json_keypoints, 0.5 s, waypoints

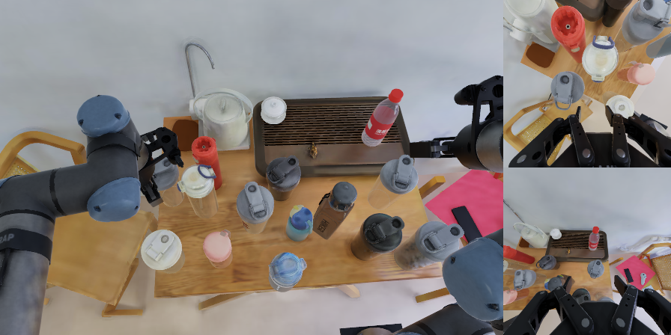R 371 -365 417, 49 -1 -87, 0 -100 1, 88. L 405 226 229, 0 0 -100, -88 -47 0, 55. Camera 63 13 997, 45 -3 -89, -7 -100 0
{"right": {"points": [312.6, -363.6, 521.8, 371.6, -311.2, 416.5, 371.4, -418.8, 417.9]}, "left": {"points": [404.4, 225.7, 349.4, 371.8, 208.5, 229.3, 437.8, 243.3, 229.5]}}

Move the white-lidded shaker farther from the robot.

{"left": {"points": [289.0, 222.6, 303.0, 262.8, 195.8, 183.0, 315.0, 249.7, 183.0]}}
